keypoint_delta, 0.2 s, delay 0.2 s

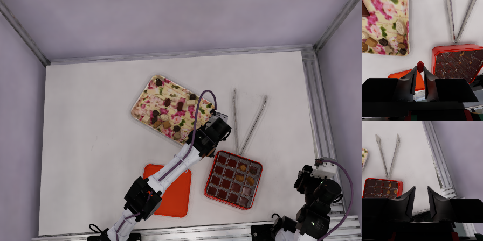R 434 1262 188, 18 58 79, 97 0 -23, 37. L 93 1349 297, 14 94 31, 91 0 -41, 20. Camera 1455, 0 96 29, 100 0 0

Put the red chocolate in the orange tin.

R500500500496500501505500499 L591494424483497520508497503
